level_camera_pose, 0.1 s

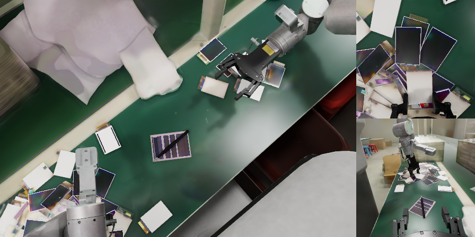R 118 707 319, -76 9 -65, -65 0 76, 60. L -196 817 25, -21 97 10, 97 19 15, 43. Camera 844, 0 95 32, 100 0 0
R530677330424509435435500576060 L451704256479597510597519515043

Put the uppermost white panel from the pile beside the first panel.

R530677330424509436435500576060 L451704257479597510597519515039
